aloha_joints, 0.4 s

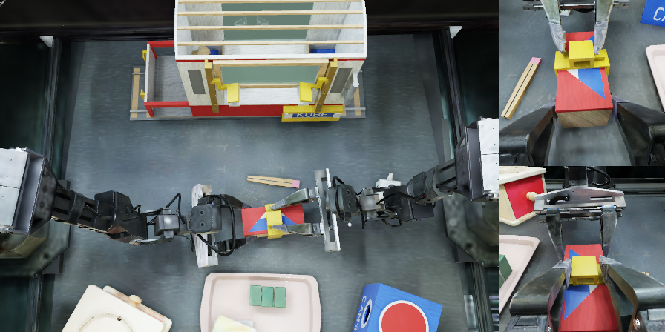R joints -5 25 58 -8 -77 1, -2 -37 72, -7 99 -12, 100 8 0, 27. L joints -6 21 51 -14 -51 6, -6 16 34, 7 -92 -39, -100 -8 0, 52. Camera -147 20 976, 26 -1 -96, -2 -100 0
[-0.104, 0.371, 0.886, -0.241, -0.895, 0.099, 0.86, -0.080, 0.435, 1.012, -0.144, -1.347, 0.014, 0.45]

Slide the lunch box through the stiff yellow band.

[-0.104, 0.371, 0.886, -0.241, -0.895, 0.099, 0.17, -0.088, 0.439, 1.016, -0.153, -1.338, 0.014, 0.70]
